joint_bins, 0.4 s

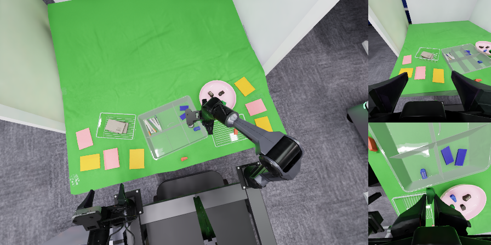R joints 30 103 -68 -3 57 -54, 300 -148 109, 2 0 -100, 99 -10 2, 16. L joints -1 -1 -27 -1 64 1, 108 298 252, 86 -3 -51, -5 -100 -3, 100. Camera 142 -2 884, 22 -6 -97, -24 -97 0

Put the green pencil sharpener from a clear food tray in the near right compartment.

136 157 119 130 108 110 1 128 128 128 128 128 128 255
